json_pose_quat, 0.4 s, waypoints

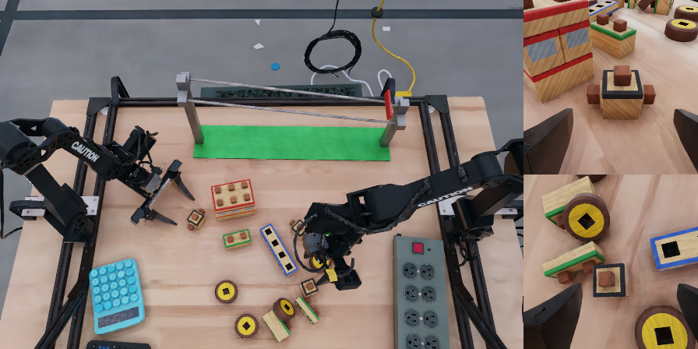R -105 -100 76, -36 43 -82, 92 32 -24, 66. L 48 213 30, -48 -79 -38, -86 51 1, 70. Camera -304 2 1023, 41 1 -91, 0 -100 -1
{"right": {"position": [-0.105, -0.100, 0.076], "rotation": [0.290, -0.579, -0.759, -0.065], "gripper": 0.066}, "left": {"position": [0.048, 0.213, 0.030], "rotation": [0.487, 0.411, -0.721, 0.273], "gripper": 0.070}}

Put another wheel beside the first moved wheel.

{"right": {"position": [-0.158, -0.057, 0.068], "rotation": [0.344, -0.670, -0.657, 0.038], "gripper": 0.069}}
